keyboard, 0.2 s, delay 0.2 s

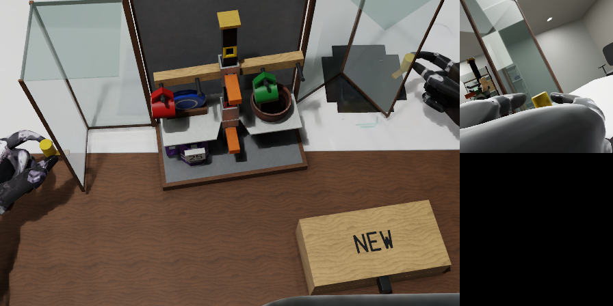R 292 714 541, -80 -43 42, 22 44 87, 28, tips -27 91 163, -28 143 171, -36 102 114, -47 103 106, -63 105 95. L -265 735 391, 93 -17 34, -36 -9 93, 17, tips 15 109 153, 13 154 151, 27 113 100, 43 111 100, 65 111 101. Camera 858, 0 89 46, 100 0 0

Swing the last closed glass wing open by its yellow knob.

R> d1 z7 L> a7 w16 e2 x9
